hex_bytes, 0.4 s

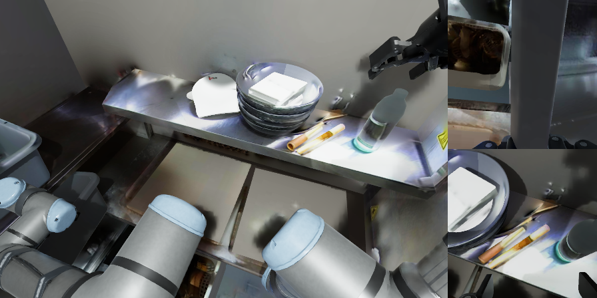R 366 241 458, 1 87 50, 100 -1 0, 87. L -549 789 398, -5 96 27, -98 -10 18, 17. Camera 974, 1 72 69, 100 -2 0

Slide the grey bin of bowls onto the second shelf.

8008008008008008000199018437D08187FA869FF9
